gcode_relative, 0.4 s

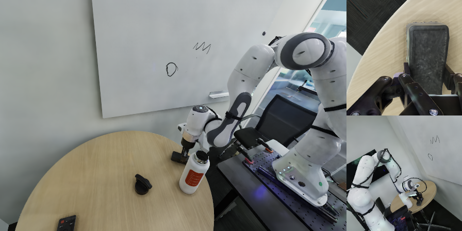R 359 -359 22, 0 0 -100, 67 74 0, 48. Camera 793 7 655, -52 -66 -55, -84 49 21

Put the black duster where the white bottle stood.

G91 G1 X38.0 Y-4.8 Z28.4 A0.1 B0.2 C11.4 S7.6
